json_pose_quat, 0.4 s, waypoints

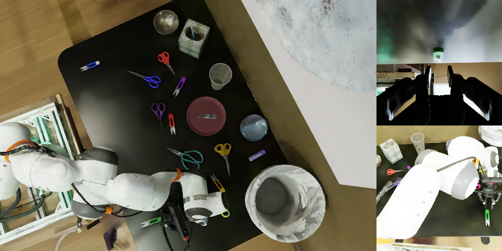R 345 -417 50, -83 0 -56, -1 -100 1, 33. Camera 559 -240 1414, 4 12 -99, 93 -37 -1
{"arm": {"position": [0.345, -0.417, 0.050], "rotation": [0.001, 0.883, -0.005, -0.470], "gripper": 0.033}}

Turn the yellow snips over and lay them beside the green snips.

{"arm": {"position": [0.407, -0.401, 0.083], "rotation": [0.139, 0.919, -0.140, -0.340], "gripper": 0.058}}
